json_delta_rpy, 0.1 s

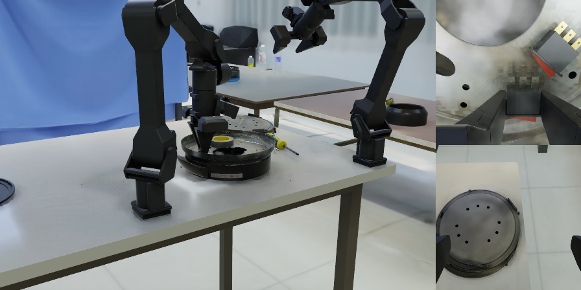R 354 -301 273, 74 3 -67, 2 -100 -2, 86. L 146 112 69, 0 3 -100, -98 20 1, 20. Camera -805 625 385, 83 -48 -28, -50 -86 0

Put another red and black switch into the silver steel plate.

{"left": {"position": {"x": -0.4, "y": 0.3, "z": -1.7}, "grip": 0.09}}
